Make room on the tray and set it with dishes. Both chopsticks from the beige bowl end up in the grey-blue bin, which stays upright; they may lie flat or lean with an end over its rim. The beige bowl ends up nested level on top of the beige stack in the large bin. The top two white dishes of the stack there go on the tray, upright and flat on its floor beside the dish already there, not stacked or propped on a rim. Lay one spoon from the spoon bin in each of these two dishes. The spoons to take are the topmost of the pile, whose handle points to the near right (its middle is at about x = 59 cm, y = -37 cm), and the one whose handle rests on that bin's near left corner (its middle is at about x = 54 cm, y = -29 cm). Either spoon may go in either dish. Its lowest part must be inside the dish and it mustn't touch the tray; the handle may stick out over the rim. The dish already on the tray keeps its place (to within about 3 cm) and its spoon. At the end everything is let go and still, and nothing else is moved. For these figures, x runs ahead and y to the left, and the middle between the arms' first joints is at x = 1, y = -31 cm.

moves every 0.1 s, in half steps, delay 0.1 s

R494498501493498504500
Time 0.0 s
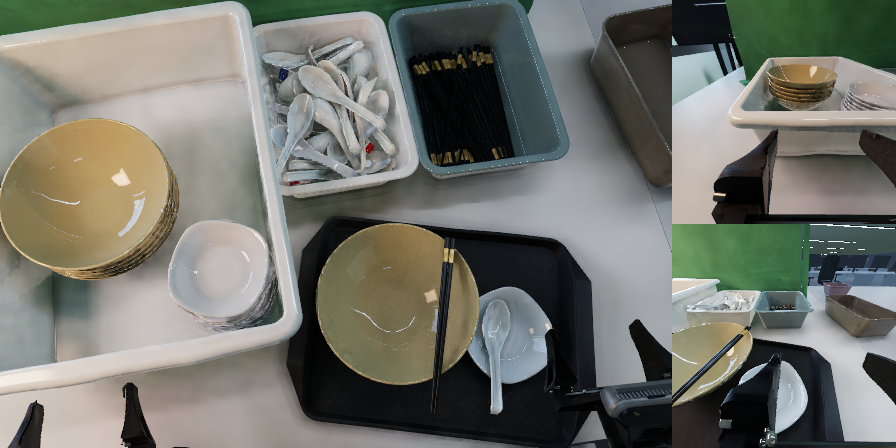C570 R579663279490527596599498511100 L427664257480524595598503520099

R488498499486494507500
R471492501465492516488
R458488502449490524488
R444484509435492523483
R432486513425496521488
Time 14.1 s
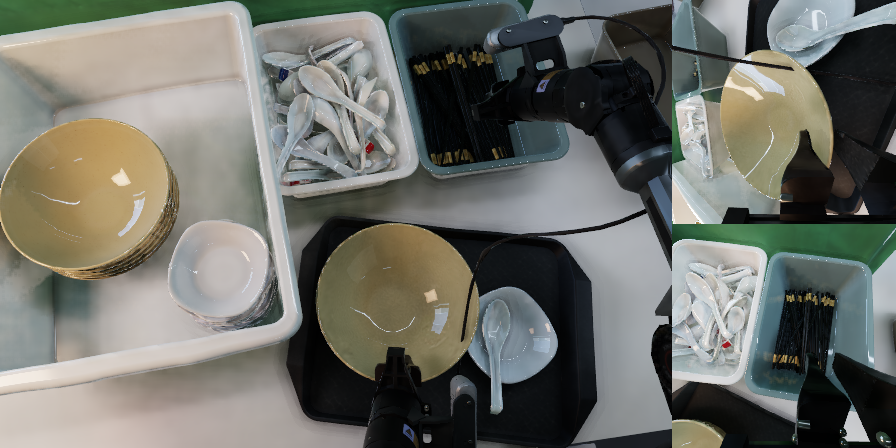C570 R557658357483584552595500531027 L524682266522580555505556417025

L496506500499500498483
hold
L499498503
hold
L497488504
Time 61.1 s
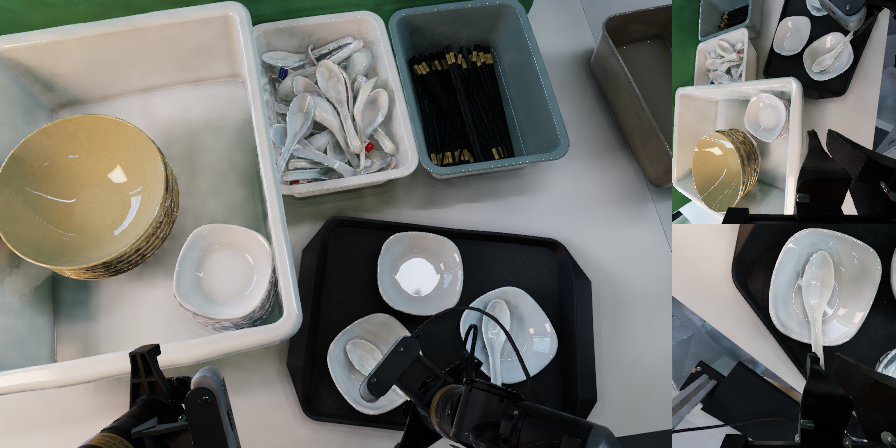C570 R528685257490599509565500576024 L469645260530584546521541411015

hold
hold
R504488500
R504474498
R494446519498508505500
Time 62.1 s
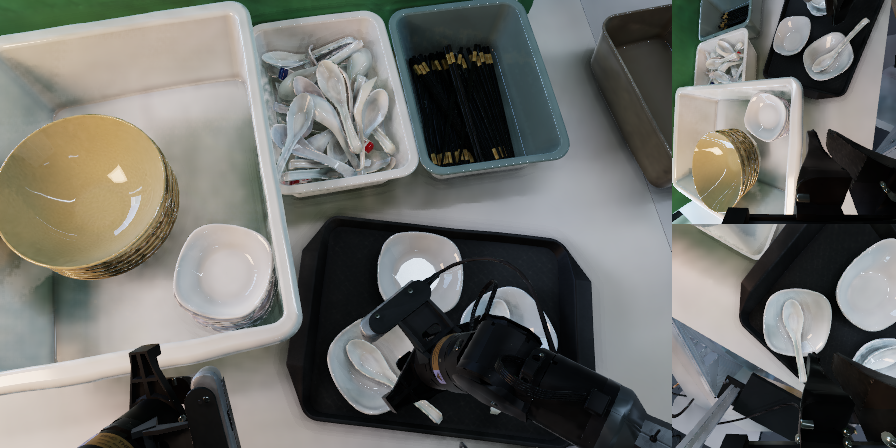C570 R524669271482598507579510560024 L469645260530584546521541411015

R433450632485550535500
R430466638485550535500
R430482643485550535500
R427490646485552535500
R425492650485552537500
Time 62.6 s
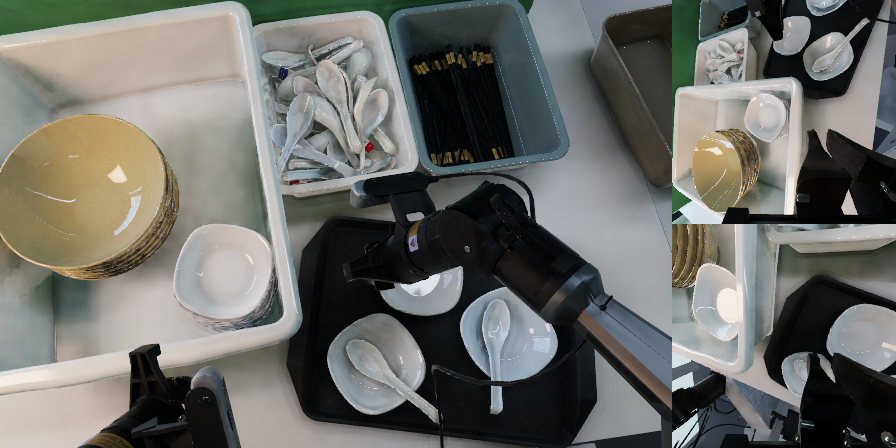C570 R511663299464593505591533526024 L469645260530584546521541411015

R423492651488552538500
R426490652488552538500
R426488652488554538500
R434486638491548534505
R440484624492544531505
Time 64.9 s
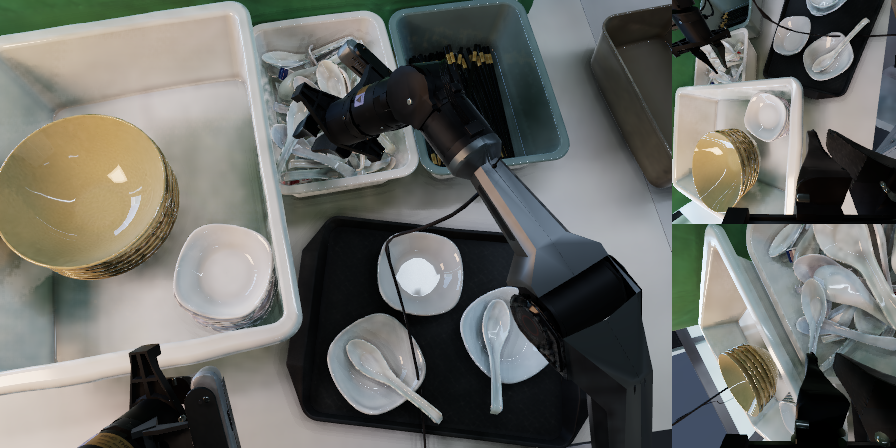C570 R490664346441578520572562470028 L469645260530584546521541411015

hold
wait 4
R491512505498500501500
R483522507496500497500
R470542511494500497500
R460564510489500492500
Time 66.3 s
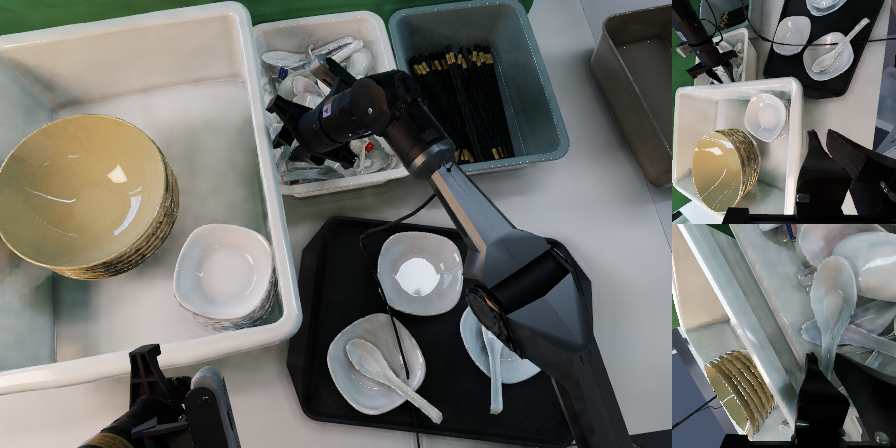C570 R481675348442580516574560469028 L469645260530584546521541411015

R502518504
R505512502
R505510502
R505510502498502496478
R505510502498502496478
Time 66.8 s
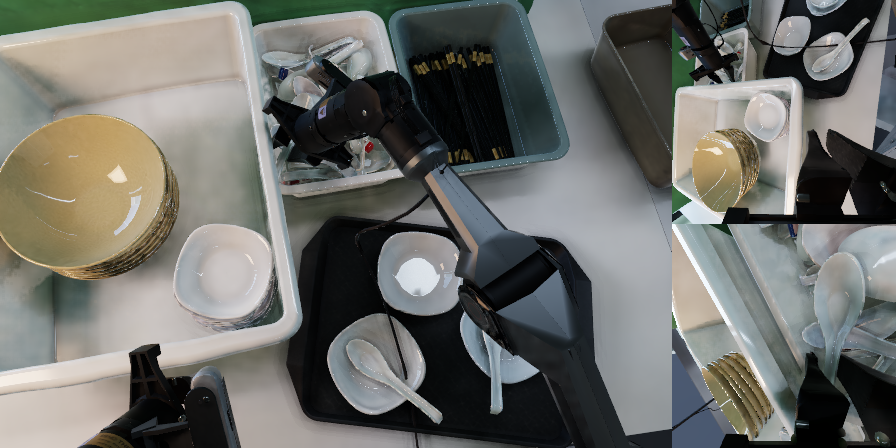C570 R480676348442580516574559468022 L469645260530584546521541411015

R504508500499502498490
R502506499499502498495
R503506501500500500495
R503504501500500500495
R509498500504500498490
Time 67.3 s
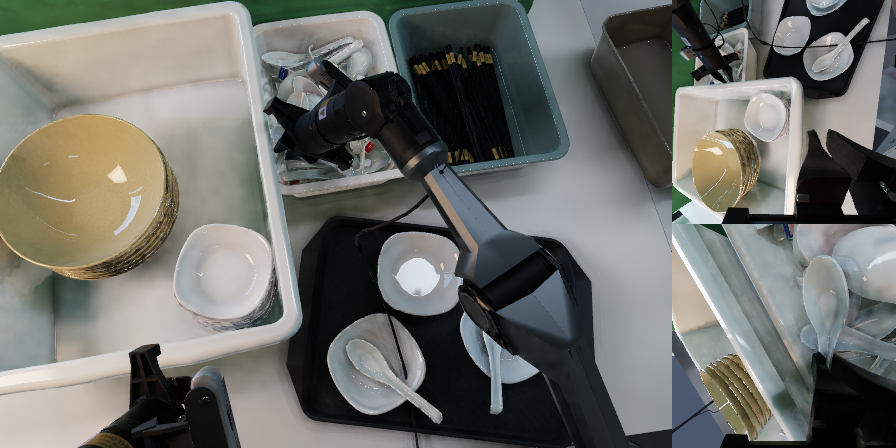C570 R480677348443581516574559467013 L469645260530584546521541411015

R516492501507500496490
R528478501512500498490
R538464503517498498490
R547444503518498504490
R554426504518500509490
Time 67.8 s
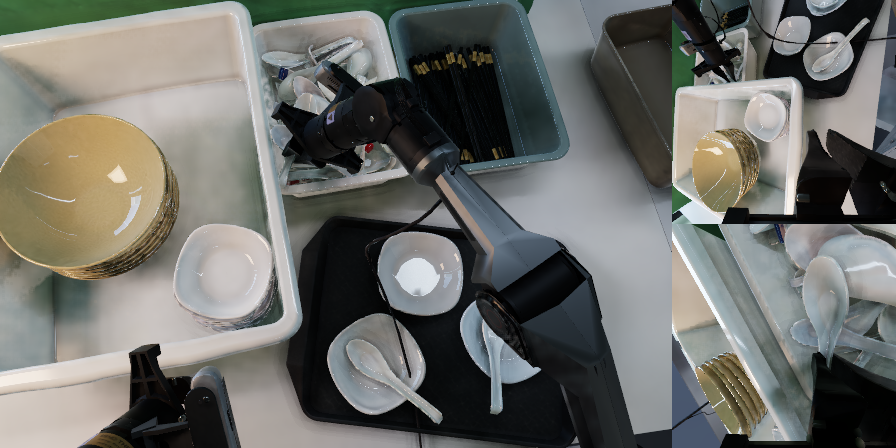C570 R485676346445582518576558470012 L469645260530584546521541411015

R544430506516500510490
R531440507513500511490
R512460505509500509490
R502476504505500506490
R498482505503502505490
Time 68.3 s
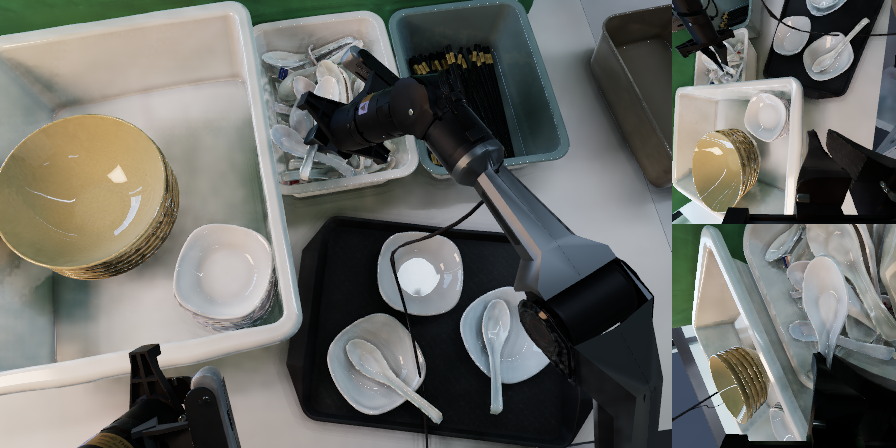C570 R492667346443579524575562475012 L469645260530584546521541411015

R497482504
R497482504503502505490
R497482504
R497484504
R499490503
R501494502
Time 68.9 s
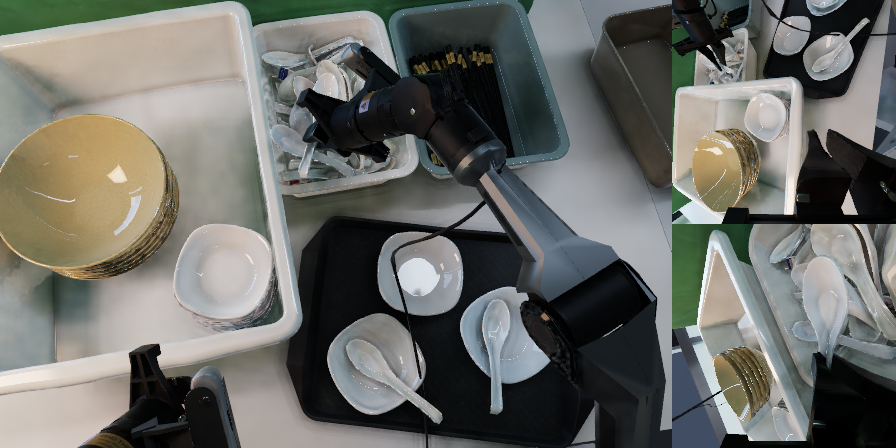C570 R492665347442578525573563475012 L469645260530584546521541411015

hold
hold
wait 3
R506500490
R513500482497498499490
R531498455495496498490
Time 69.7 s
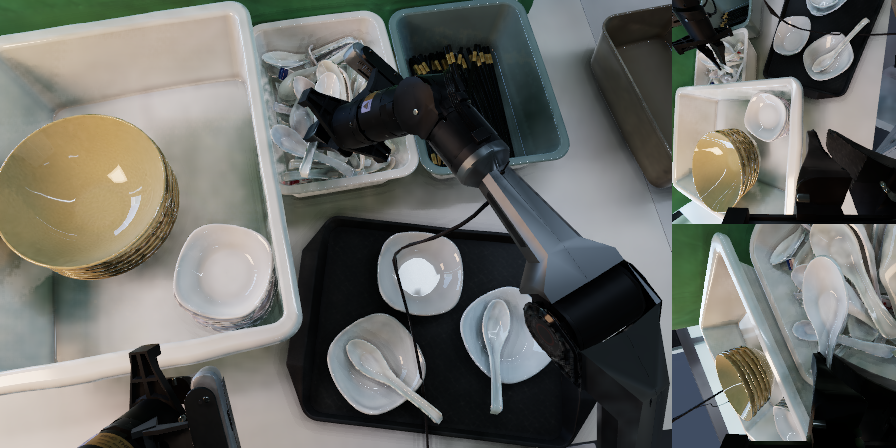C570 R493665346442577525573563474012 L469645260530584546521541411015

R545496431494496497490
R564496401492494497490
R576494381489492497490
R583492369487492498490
R587492364487492498490
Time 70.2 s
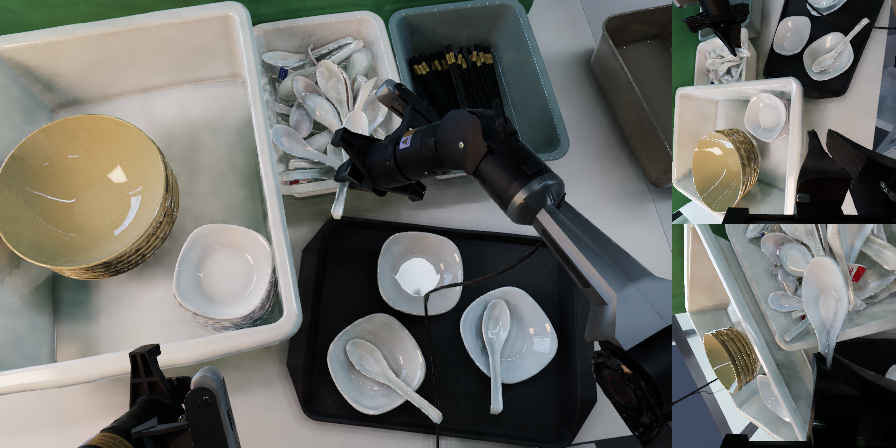C570 R505664328443580518575560473012 L469645260530584546521541411015

R588502362485490497490
R589514359481488494490
R584550371470482491490
R579582380463478490490
R557604411463476490490
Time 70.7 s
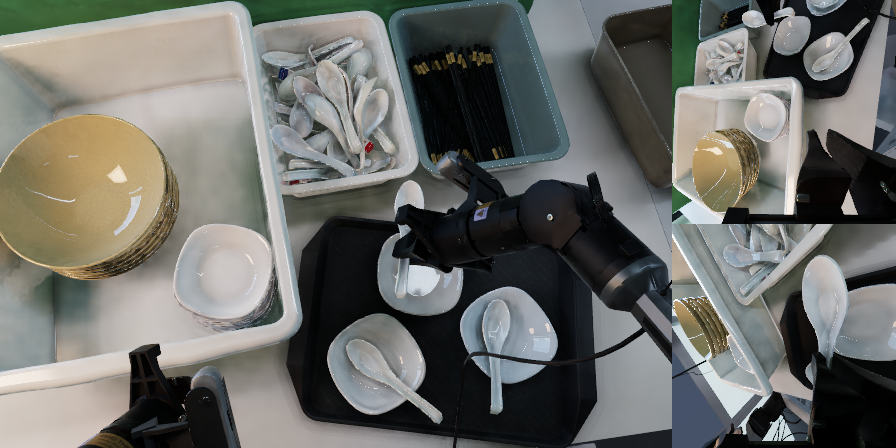C570 R524666301445583505579554471012 L469645260530584546521541411015

R539608437464478492490
R515590463475484495490
R501576477482490496490
R492556484490494498490
R488544490
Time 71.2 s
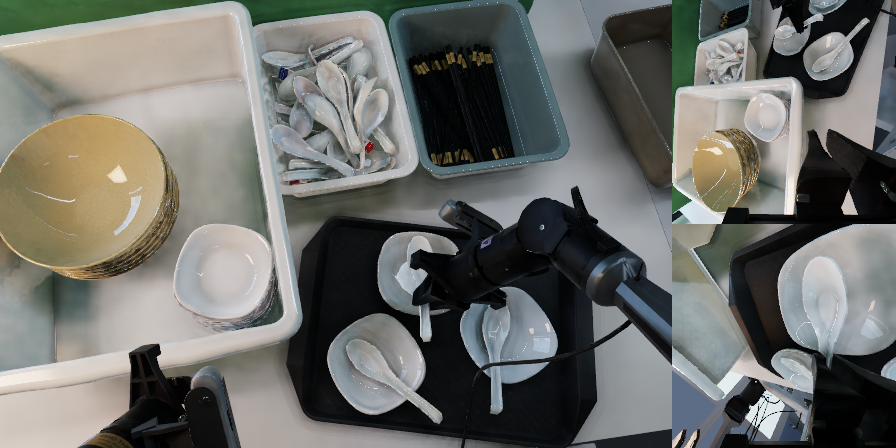C570 R530684291449585485584546472012 L469645260530584546521541411015

R491530491
R493518490
R493510490495498498514
R489506492495498498513
R489506492495498498509
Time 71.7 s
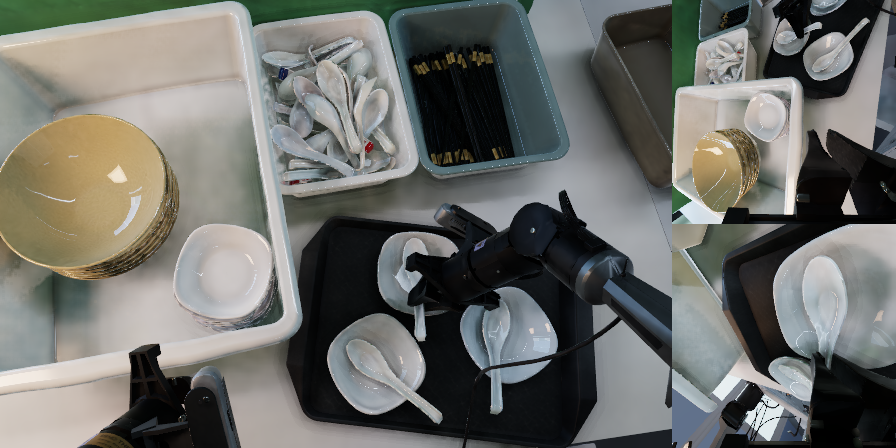C570 R529687292449585486584546472019 L469645260530584546521541411015

R493506495
R495506496
R495506496
R495506496
R495508496
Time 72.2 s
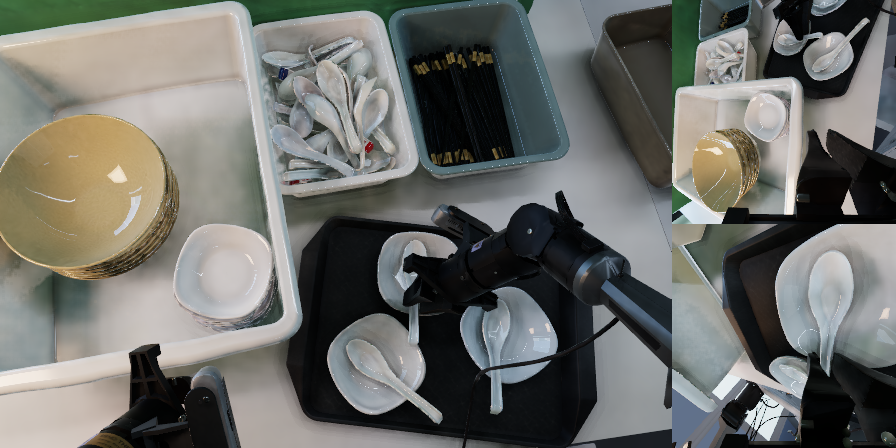C570 R528687292449585486584546472024 L469645260530584546521541411015

R497506495
R500504496
hold
R500500496
R500500496
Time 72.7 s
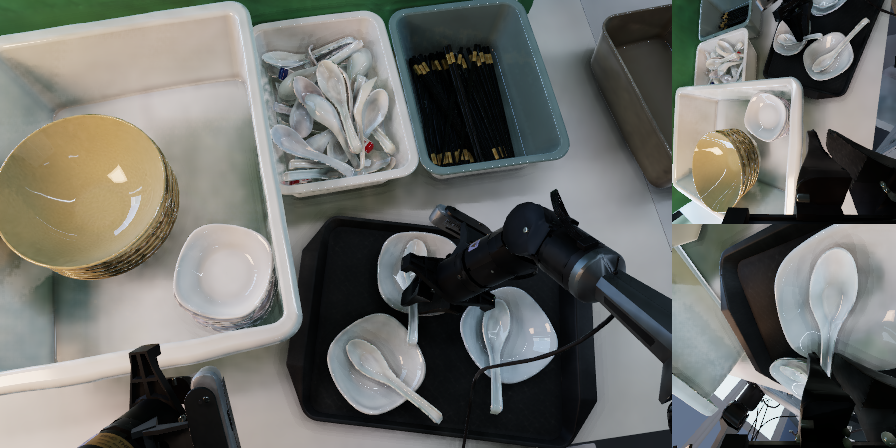C570 R528688292449585485584545471024 L469645260530584546521541411015

R500500496
hold
hold
hold
R507486501
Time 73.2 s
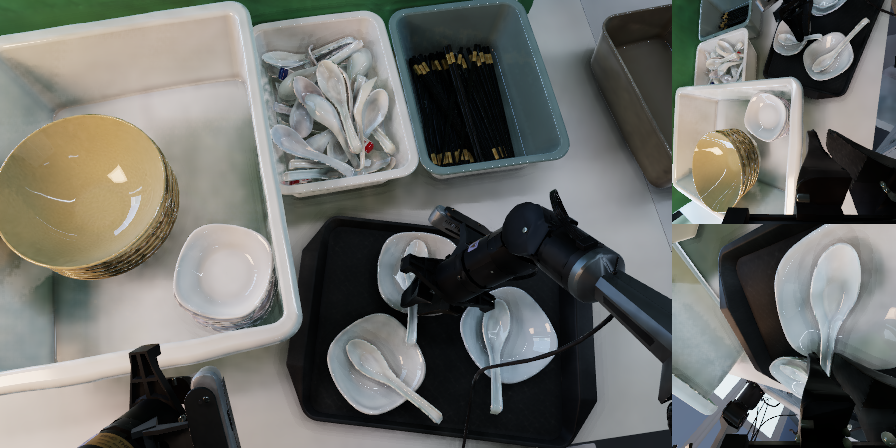C570 R528688291449585484585545471024 L469645260530584546521541411015

R513472504
R534438496520490492500
R554408492541480483500
R569394484559470474500
R573396475565466468500
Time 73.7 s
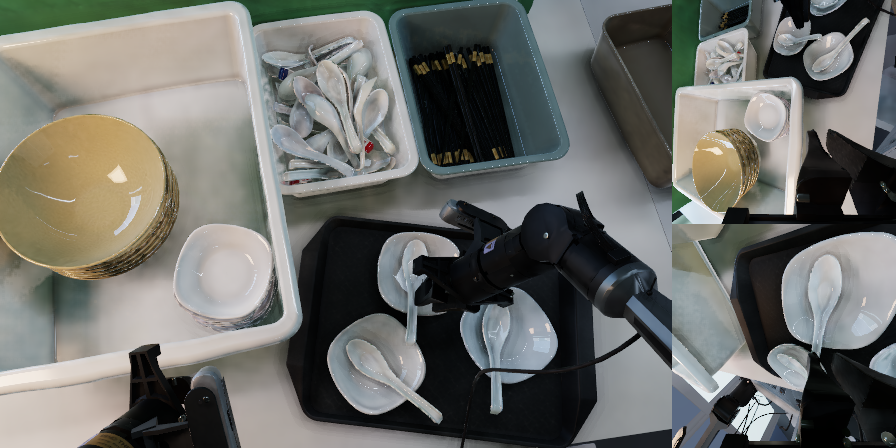C570 R533677290455589491589543484024 L469645260530584546521541411015

R558424477551472473500
R545448483537482481500
R527476491520492490500
R513490495509496495500
R506498499
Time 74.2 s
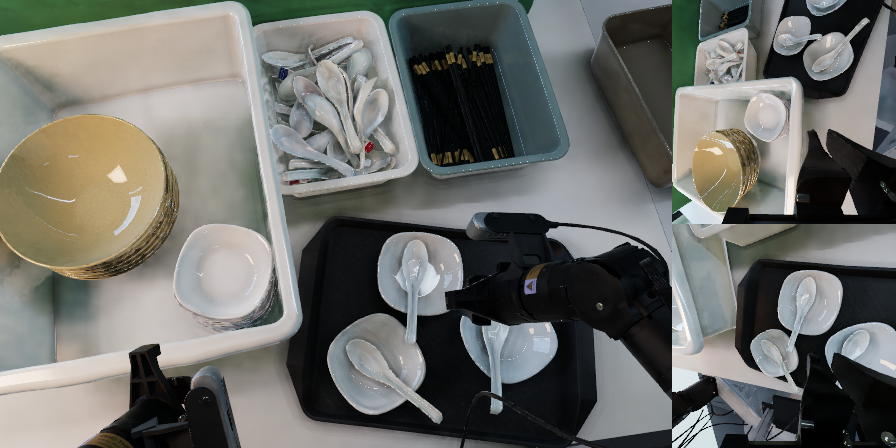C570 R541664286468594511595531510024 L469645260530584546521541411015

hold
hold
hold
hold
hold
hold
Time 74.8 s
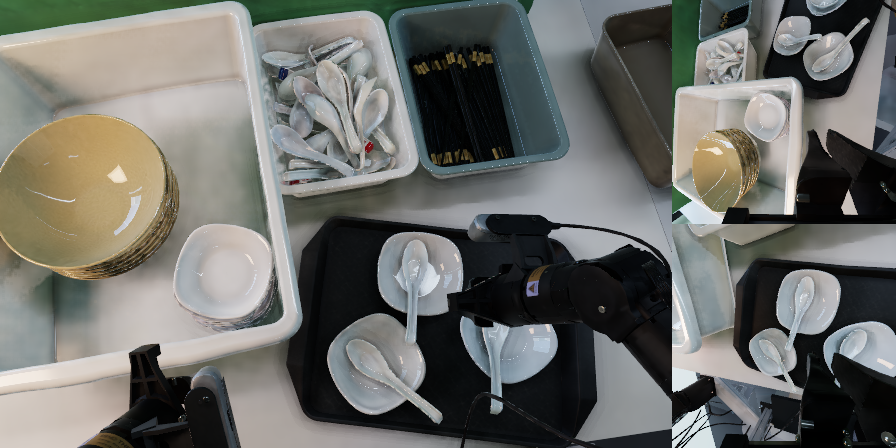C570 R542664286469594511595530510024 L469645260530584546521541411015

hold
hold
hold
hold
hold
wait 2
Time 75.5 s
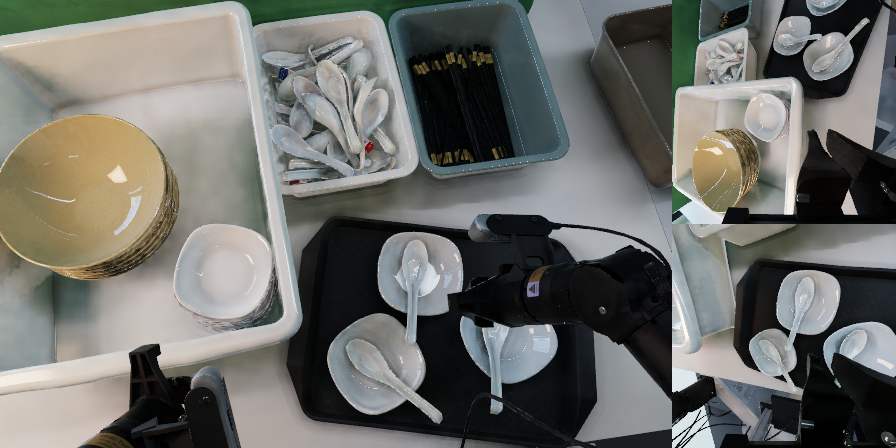C570 R542664286468594512595530510024 L469645260530584546521541411015

done
